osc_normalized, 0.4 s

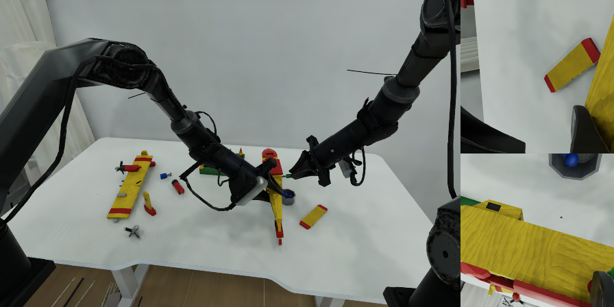R 350 -175 135, 18 61 -77, -95 -9 -29, 9. L 301 -120 99, 3 -79 -61, -5 61 -79, 30. Camera -175 -57 511, 85 9 -52, 11 -99 0

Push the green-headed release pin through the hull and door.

[-0.008, 0.055, -0.006, 0.000, 0.000, 0.000, 0.88, 0.000, 0.000, 0.000, 0.000, 0.000, 0.000, 1.00]
